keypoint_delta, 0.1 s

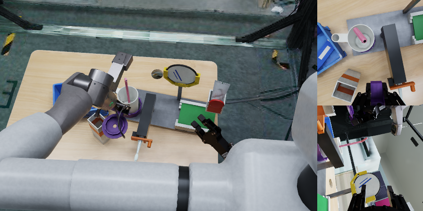R 126 929 467, -68 -25 69, 32 -95 -3, 41. L -120 923 503, 16 95 28, 93 -5 -36, 21. Camera 1115, 0 87 49, 100 0 0

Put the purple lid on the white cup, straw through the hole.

R501497501499517500492506498 L526499507487499508527497494
